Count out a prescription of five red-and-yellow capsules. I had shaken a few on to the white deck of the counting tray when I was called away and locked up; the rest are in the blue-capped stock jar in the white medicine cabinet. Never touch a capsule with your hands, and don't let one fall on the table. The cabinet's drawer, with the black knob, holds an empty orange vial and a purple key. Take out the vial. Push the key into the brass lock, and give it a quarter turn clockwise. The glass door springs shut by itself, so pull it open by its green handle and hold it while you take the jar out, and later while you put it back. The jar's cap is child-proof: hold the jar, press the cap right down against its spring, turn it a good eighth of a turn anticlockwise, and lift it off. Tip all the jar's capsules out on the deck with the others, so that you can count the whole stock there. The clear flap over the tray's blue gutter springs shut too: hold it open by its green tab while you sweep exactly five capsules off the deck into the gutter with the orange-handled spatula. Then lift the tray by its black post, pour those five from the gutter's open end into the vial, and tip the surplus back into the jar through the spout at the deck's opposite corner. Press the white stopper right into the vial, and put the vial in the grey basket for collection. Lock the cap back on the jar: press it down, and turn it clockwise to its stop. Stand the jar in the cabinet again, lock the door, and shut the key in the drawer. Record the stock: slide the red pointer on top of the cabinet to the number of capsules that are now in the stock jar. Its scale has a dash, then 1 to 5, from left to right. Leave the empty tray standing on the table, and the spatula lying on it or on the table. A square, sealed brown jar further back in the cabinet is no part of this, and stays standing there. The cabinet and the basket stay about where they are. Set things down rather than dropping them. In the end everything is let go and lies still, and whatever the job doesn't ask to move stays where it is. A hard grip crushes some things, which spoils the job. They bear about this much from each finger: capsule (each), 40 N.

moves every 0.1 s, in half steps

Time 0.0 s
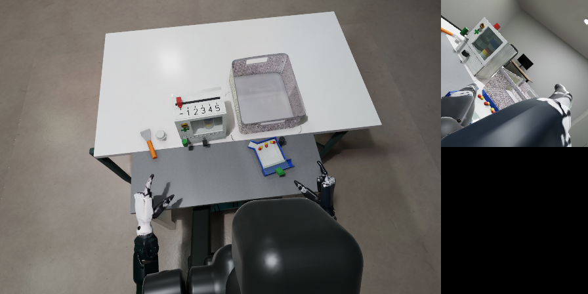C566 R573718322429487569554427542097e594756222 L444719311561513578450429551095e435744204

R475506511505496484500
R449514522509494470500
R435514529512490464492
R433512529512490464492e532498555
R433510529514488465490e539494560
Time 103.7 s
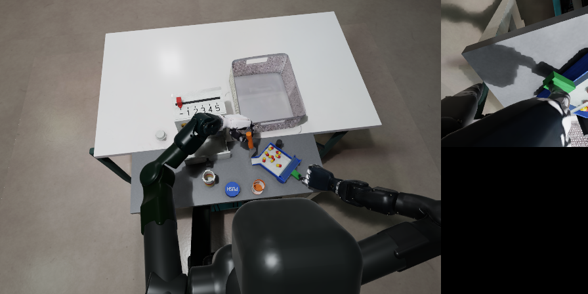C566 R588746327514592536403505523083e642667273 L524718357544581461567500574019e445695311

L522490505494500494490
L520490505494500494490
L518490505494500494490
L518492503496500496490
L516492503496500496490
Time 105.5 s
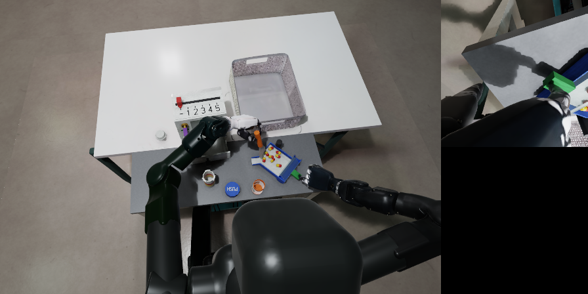C566 R588746327514592536403505523084e642667273 L532718357552577464558499581019e449698311

L501552488500494502490
L496546500
L498538500
L498528502
L498522502
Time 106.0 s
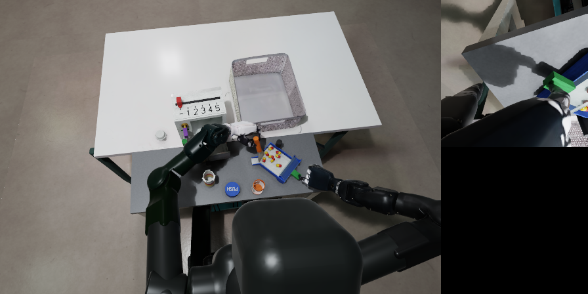C566 R588746327514592536403505523084e642667273 L531726356552577464557500582019e449703309

L510514496
L522508491
L531506487500502500490
L533504485
L533504487500504498490
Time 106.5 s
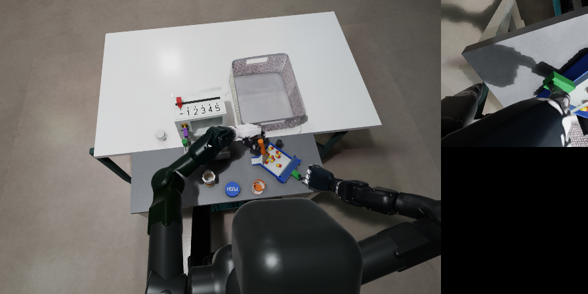C566 R588746327514592536403505523084e642667273 L537727353552577463558500582019e452705309

L533504489498504496490e530518495
L533506489496504494490e532522493
L535508488492504490490
L533512487491504488490
L533512489489504487490
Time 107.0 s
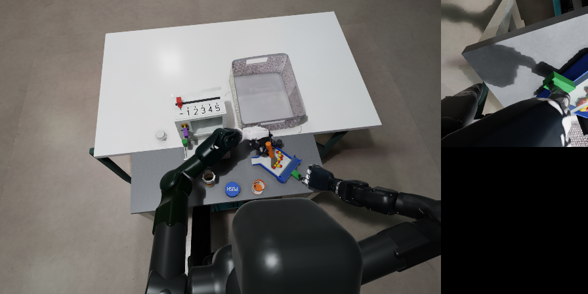C566 R588746327514592536403505523084e642667273 L544728351556571457561499579019e459708308

L533510489491506488490
L533510489490506490490
L530508491490506492490
L528508493492506492490
L508482504496502496490
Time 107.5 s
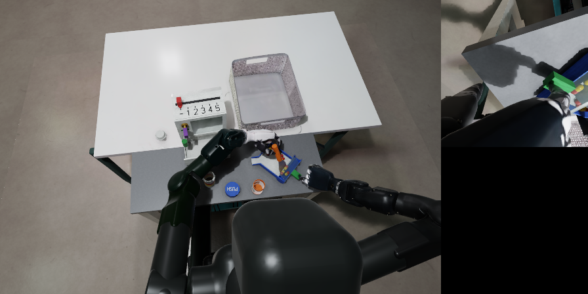C566 R588746327514592536403505523084e642667273 L551729349559563449566500575019e464709308

L491456514
L479446523504500502490
L471452529506498504490
L456468536510498510490
L450478540509498512490
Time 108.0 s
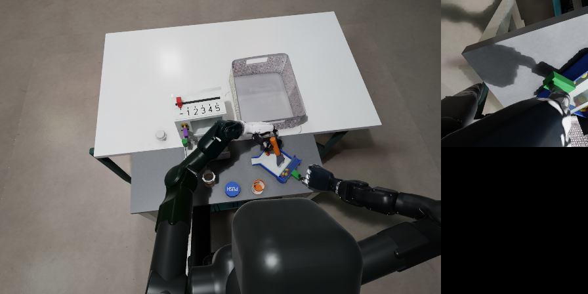C566 R588746327514592536403505523084e642667273 L546720353556566450567500575019e463703311

L452486538510498510490
L458490532508498508490
L467494525508498508490
L471496523506498508490
L475496517506498506490
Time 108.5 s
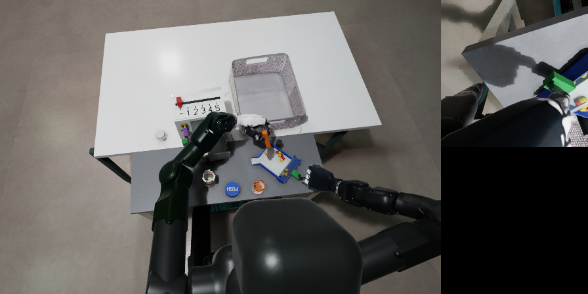C566 R588746327514592536403505523084e642667273 L539717358553571454566499575019e459697313

L479498515504498506490
L481500515504498506490
L483500513504498504490
L481500515504498504490
L481502513504498506490
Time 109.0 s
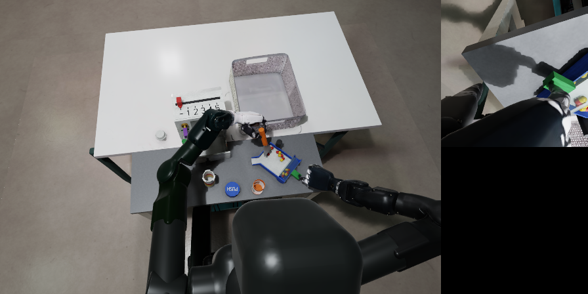C566 R588746327514592536403505523084e642667273 L536716360551574456566499575019e458696313

L486500509504498504490
L492502506
L492504506
L494504504
L494504504
L496504504
L496502504
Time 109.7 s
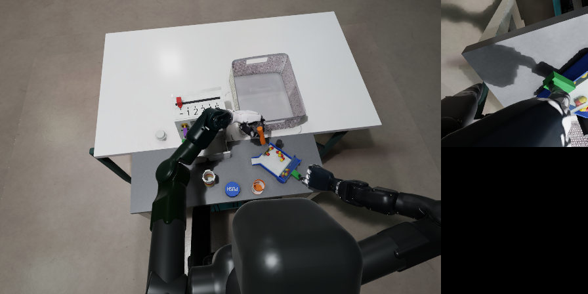C566 R588746327514592536403505523084e642667273 L534716361550575457566499575019e458695313

hold
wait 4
L510502496
L518504493
L535508486500498500490
L549508478
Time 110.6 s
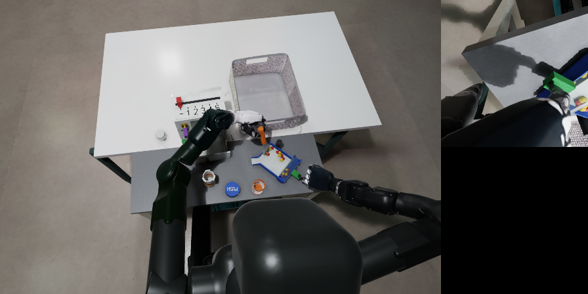C566 R588746327514592536403505523084e642667273 L536717361550576458564499577019e458696313

L555518472500498500490
L553524474
L533534481
L517538489
L506536494
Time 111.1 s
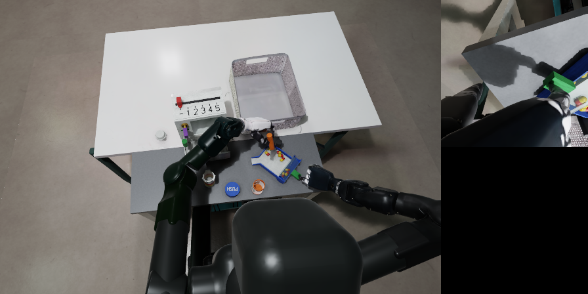C566 R588746327514592536403505523084e642667273 L544723357551576459563499577019e462700312

L504530496
L504522496
L504516496
L510510498498500498490
L514506501496500496490
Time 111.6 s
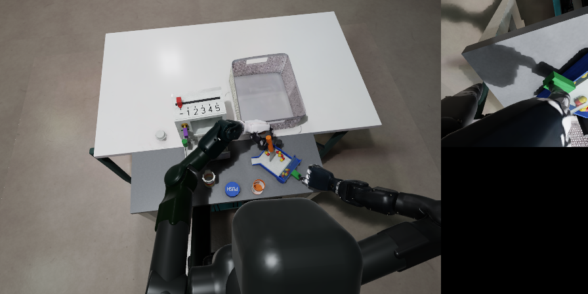C566 R588746327514592536403505523084e642667273 L544728358551576459563500578019e463702311

L520502499496502494490
L524502497496504496490
L530504493492506492490
L536506492490506490490
L537506484488504489490
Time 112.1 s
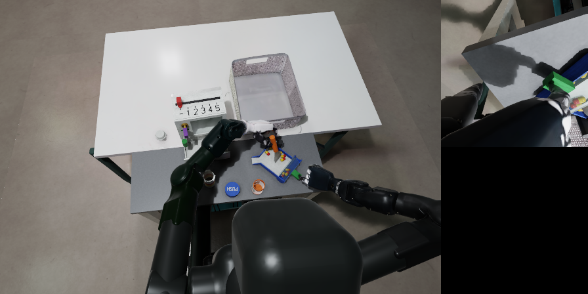C566 R588746327514592536403505523084e642667273 L549728358554570454565499576019e468702311

L533508477490502490490
L531506471491502488490
L527508473489500487490
L511480488492500494490
L494452504
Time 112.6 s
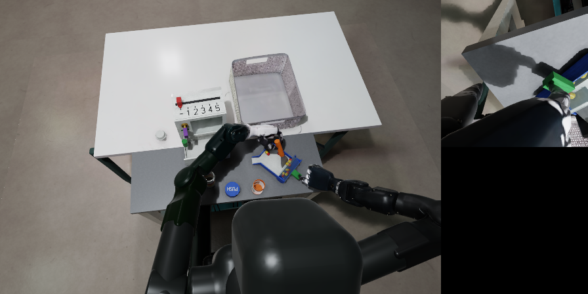C566 R588746327514592536403505523084e642667273 L553728354558564449566500575019e470705310

L478444509
L465448512502498498490
L446464504502494496490
L430474497502492496490
L440488495500494496490
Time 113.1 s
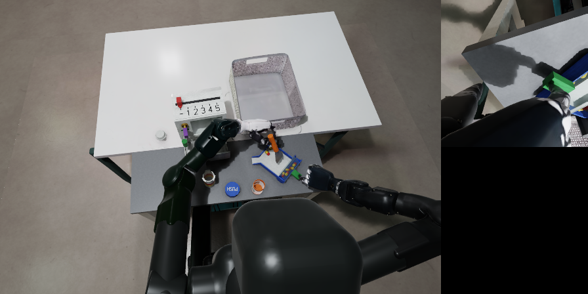C566 R588746327514592536403505523084e642667273 L543718354560564453564497577019e460704310

L441496487494492492490
L437496473489492487490
L433500469489492485490
L445506483490492490490
L457508484490496492490
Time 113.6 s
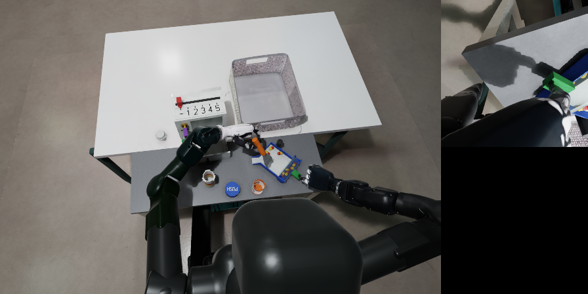C566 R588746327514592536403505523084e642667273 L530718350568556453559496580019e446711305

L465506482490498494490
L469504481492498494490
L471506487494496496490
L476504489494498496490
L482502489494498496490
